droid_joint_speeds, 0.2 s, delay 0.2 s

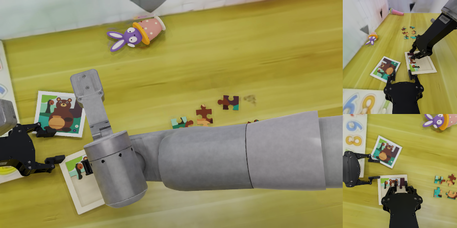R joints 65 -1 -100 -73 126 13 -64, 438 107 22, 42 9 -91, 21 -98 -1, 27. L joints -38 37 49 -44 -24 -16 -68, 476 203 20, 17 -81 -57, -98 -20 -1, 46. Camera 120 54 886, 40 -8 -91, -19 -98 0

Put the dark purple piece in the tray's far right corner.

[0.00, 0.00, 0.00, 0.00, 0.00, 0.00, 0.00, 0.66, 0.00, 0.00, 0.00, 0.00, 0.00, 0.00, 0.00, 0.36]
